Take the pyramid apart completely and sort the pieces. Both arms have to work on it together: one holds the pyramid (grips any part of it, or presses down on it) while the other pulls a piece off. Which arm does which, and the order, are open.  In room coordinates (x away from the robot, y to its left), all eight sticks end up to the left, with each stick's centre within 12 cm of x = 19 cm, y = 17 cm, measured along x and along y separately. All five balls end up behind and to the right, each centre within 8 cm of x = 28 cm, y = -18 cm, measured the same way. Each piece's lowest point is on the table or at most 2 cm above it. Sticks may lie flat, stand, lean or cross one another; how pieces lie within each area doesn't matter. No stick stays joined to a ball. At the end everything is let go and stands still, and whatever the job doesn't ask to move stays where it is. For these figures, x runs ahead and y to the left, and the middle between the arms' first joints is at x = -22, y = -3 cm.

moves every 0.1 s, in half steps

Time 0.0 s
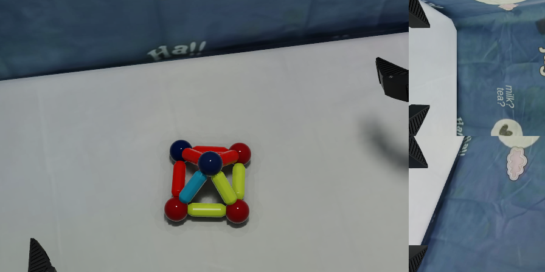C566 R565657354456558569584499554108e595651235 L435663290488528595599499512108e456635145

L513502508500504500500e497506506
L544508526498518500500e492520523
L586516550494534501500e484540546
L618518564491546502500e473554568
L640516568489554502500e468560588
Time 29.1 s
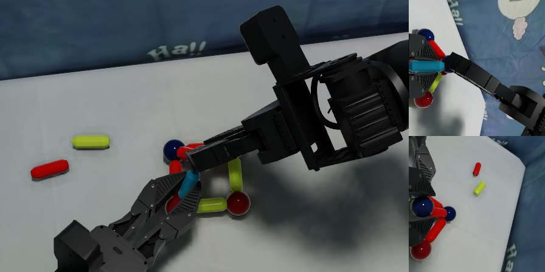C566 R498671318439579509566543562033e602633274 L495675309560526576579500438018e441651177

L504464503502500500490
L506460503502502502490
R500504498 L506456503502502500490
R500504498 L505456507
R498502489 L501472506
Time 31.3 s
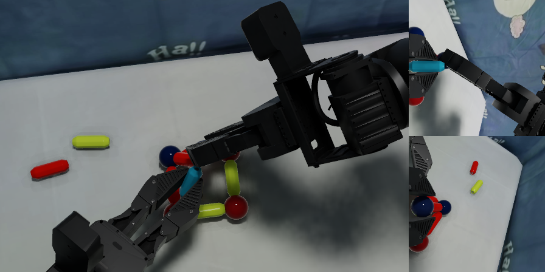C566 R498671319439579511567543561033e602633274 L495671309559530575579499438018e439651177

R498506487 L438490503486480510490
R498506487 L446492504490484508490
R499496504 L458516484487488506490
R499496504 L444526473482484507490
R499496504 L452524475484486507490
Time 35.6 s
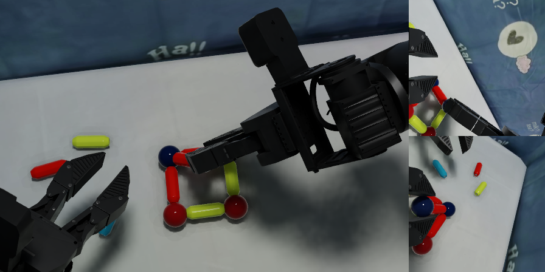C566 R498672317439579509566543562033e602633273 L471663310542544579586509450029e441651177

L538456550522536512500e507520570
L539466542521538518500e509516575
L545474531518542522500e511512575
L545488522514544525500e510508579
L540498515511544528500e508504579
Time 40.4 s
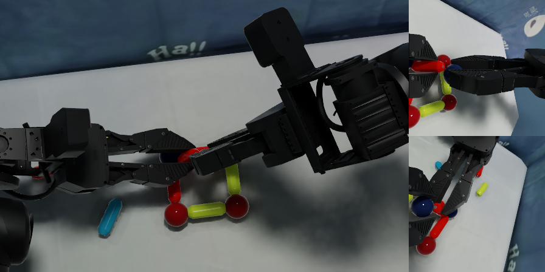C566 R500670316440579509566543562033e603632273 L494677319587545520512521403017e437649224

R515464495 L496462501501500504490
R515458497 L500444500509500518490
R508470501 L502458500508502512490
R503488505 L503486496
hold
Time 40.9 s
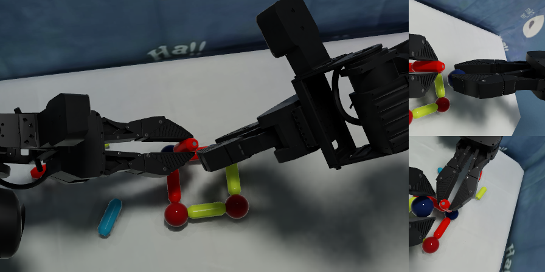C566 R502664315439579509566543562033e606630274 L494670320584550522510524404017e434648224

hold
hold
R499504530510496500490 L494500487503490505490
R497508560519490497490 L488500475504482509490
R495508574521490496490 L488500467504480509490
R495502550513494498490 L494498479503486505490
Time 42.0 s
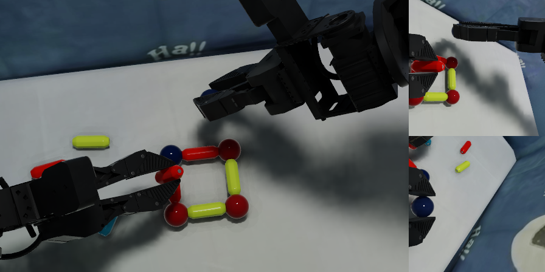C566 R500670339441578522558522578033e602625282 L488670310569556545531533411018e433652199

R494530554519490495490 L478508476505480507490
R497538558520488493490 L478510463504478509490
R499526538513494496490 L484506475503486507490
R501536531515492495490 L481508468503484507490
R500554535523488494490 L466512463506474509490
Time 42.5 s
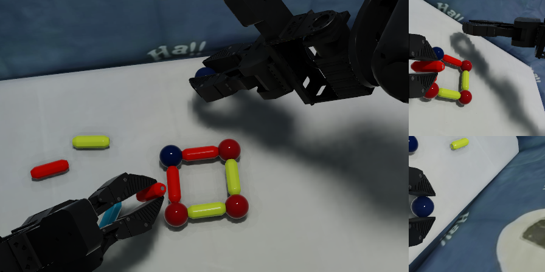C566 R498677352441575531552505586033e602623284 L482672304555559559544540420018e435651184

R504552525518490493490 L475512461505480507490
R504538509505496497490 L471518456502480509490
R502524511 L460524452506472511490
R500516510 L471522456503480507490
R500510502498500500514 L475532459503480507490
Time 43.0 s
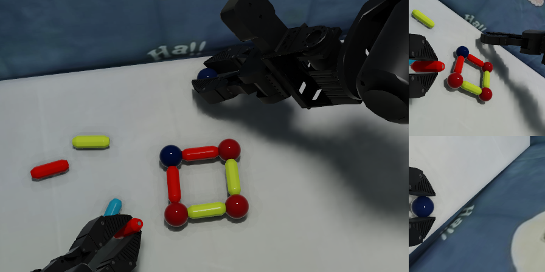C566 R499684355442574533549500587033e602623283 L473677294537559572555548432018e440646164

R498502500500500500513 L462540463506474511490
R500500500500500500511 L479538462501482506490
R498500498500500500505 L486522475500492502490
L489514484
R505470495500498500486 L492510490500500500514
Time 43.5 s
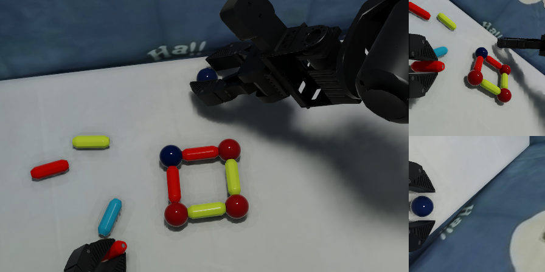C566 R499684355442574533549500587043e602623283 L469683288527559576560552439018e444641154

R510448492500498500486 L495504495500500500513
R512438502502500500489 L496500499500500500511
R506466501500500500495 L498502500500500500505
R502488502 L500500500
hold
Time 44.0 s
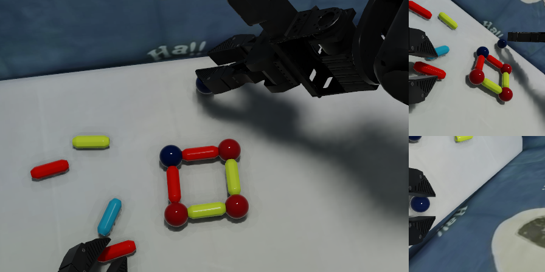C566 R501675354442574532549500587031e604620284 L468683288528558576560552439029e444640154

L497484495
L496474491
L496472491
L497480493
L497484495
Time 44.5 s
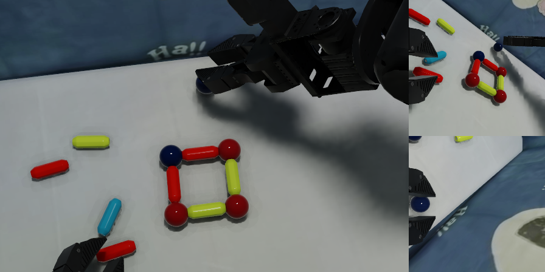C566 R501675354442574532549500587031e604620284 L468678286528558576560552439030e444639152

L497486493
L497486493
L497486495
L497486495
L496492497
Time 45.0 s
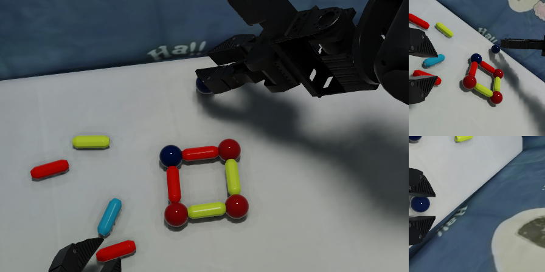C566 R501675354442574532549500587031e604620284 L468674285528558576560552439030e444639152

hold
hold
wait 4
R498500498e500502498
R495498493500496502500e503502496
R488496486499488506500e505502497
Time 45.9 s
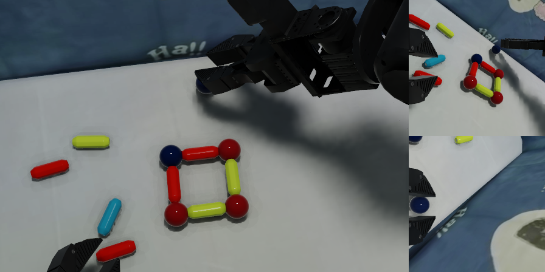C566 R500675353440574530546501589031e604621284 L467674285527558576560552439030e444639151

R484496479497484508500e505502495
R487498473495480505500e505502495
R486496465495476507500e505504493
R489496459495472507500e508504491
R494500454495470505500e510504492
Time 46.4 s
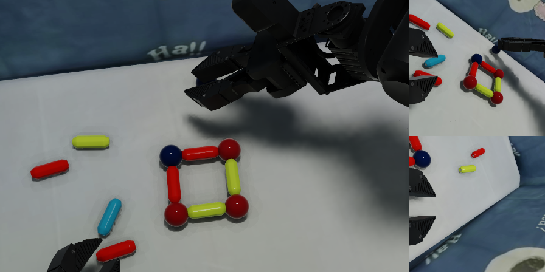C566 R496674344430571512525508597031e605621283 L467674285527558576560552439030e444639151

R499498451495470503500e507502493
R506500446493468503500e507504493
R512500445492468501500e507504493
R517504450492472499500e507502493
R520504457494476497500e507502493
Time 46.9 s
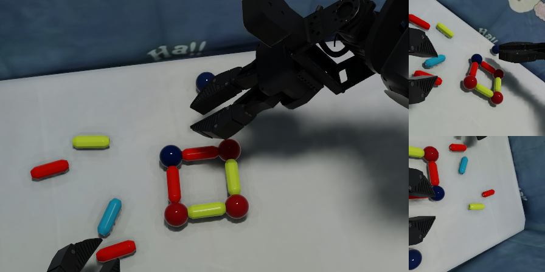C566 R498673330430570487497515599031e607622282 L467674285527558576560552439030e444639151

R521504463494480497500e507502493
R516502470496484497500e505502495
R511502484498492498500e505502497
R505502493e505500497
hold
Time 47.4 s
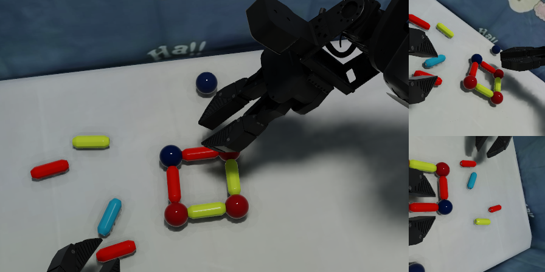C566 R500674325433571479488517598031e607622281 L467674285527558576560552439030e444639152

hold
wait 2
R489520492 L511496504494504499500
R479540490 L523490510491508496500
R478546488 L531482520493510493500
R481538491 L531486522493510495500
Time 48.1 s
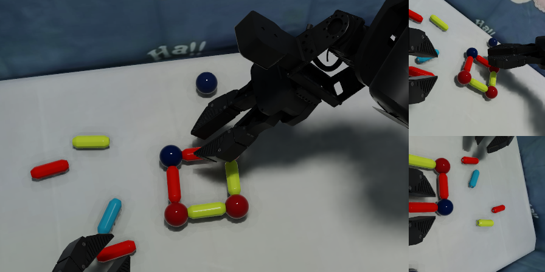C566 R497680324433571479488517598031e605625280 L472673286533563570558545432030e442643158

R487526494 L531490522491510494500
R491520494 L531490522491510494500
R494510499 L531494522491510494500
R498504500500500500495 L531496520491510494500
R500502500500500500470 L531498520491510494500e503522551
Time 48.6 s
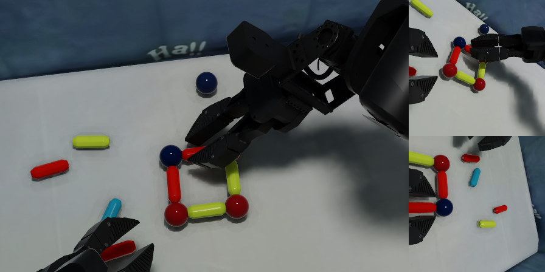C566 R496683323433571479488517598025e603626280 L479673290543568560553535423030e440649171

R500502500500500500471 L531498522493510493500e505520552
R500502500500500500481 L531498522491510492500
R500502500500500500483 L529500520489510494500
R498494500500498500483 L531500522491510494500
R496486499500494500483 L531502520491510494500
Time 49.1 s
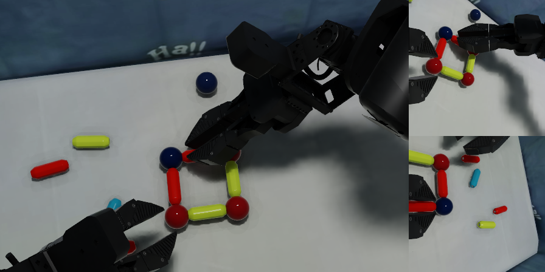C566 R496682323433571478487518598018e603626280 L487673294552570549548524416030e440653185

R486486497500484500490 L533502518491510494500
R478492498502476500490 L533500520491510494500
R476496498502476500490 L529500520491508494500
R480496498500480500490 L523500516493506495500
R484496499500484500490 L520500512495506495500
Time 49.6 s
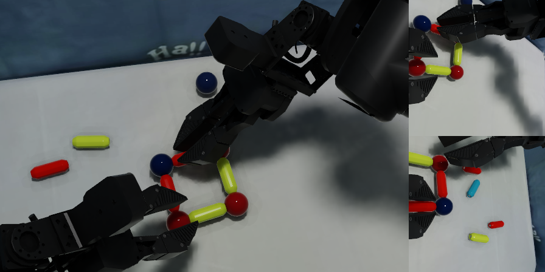C566 R492681321438571466469518593018e597624285 L494674298558571540543515411030e441654195

R489496502500492500490 L511500508e486496520
R494500501 L511498508498504498500e484496519
R494504501502496500490 L511500508496504499500
R494506499 L515500509496504497500
R494504499500496500490 L515498509496506497500
